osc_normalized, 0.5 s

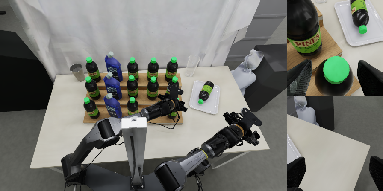R 110 -496 299, 42 -73 -54, -87 -49 -1, 86. L 310 -232 211, 58 -45 -68, -61 -79 1, 61. Camera -159 -22 976, 56 -4 -83, -6 -100 0

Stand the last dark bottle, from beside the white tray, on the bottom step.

[0.000, 0.000, 0.000, 0.000, 0.000, 0.000, -0.75, 0.002, -0.002, 0.000, 0.000, -0.005, -0.002, 0.95]
